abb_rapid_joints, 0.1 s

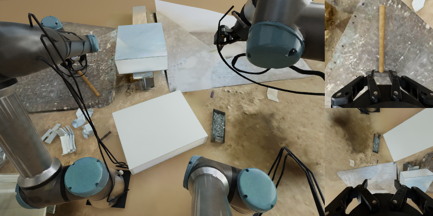R joints 75 -126 111 -104 -84 -12, 373 -191 433, 49 -2 -87, 2 100 -1, 87. L joints 105 -63 95 -137 -85 -30, 626 587 108, 21 16 -96, -71 71 -4, 50. Camera -111 -8 766, 58 7 -81, 8 -100 -3
T_ROB_R: MoveAbsJ [75.3,-125.8,111.0,-103.7,-84.3,-12.1], vmax, fine, tool0;
T_ROB_R: g_MoveTo 87.4;
T_ROB_L: MoveAbsJ [104.7,-62.8,95.0,-136.5,-84.5,-29.8], vmax, fine, tool0;
T_ROB_L: g_MoveTo 50.1;

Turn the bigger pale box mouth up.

T_ROB_R: g_MoveTo 87.5;
T_ROB_L: MoveAbsJ [104.7,-63.1,94.7,-136.0,-84.5,-29.8], vmax, fine, tool0;
T_ROB_L: g_MoveTo 50.4;
